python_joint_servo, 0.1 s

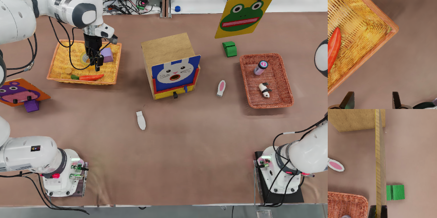R joints 16 24 -18 -70 23 90 -100, 664 -404 403, -6 26 -96, 98 18 -1, 6. L joints 5 17 -30 -110 10 98 23, 448 367 207, -40 20 -89, -74 -64 19, 47. Camera -98 23 1034, 35 0 -94, -1 -100 -1
right.servo_j([0.285, 0.418, -0.313, -1.219, 0.398, 1.566, -1.737])
right.gripper.move(0.006)
left.servo_j([0.088, 0.299, -0.520, -1.912, 0.175, 1.709, 0.395])
left.gripper.move(0.047)

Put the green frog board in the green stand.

right.servo_j([0.268, 0.463, -0.313, -1.240, 0.407, 1.632, -1.785])
right.gripper.move(0.000)
left.servo_j([0.077, 0.382, -0.520, -1.871, 0.230, 1.745, 0.472])
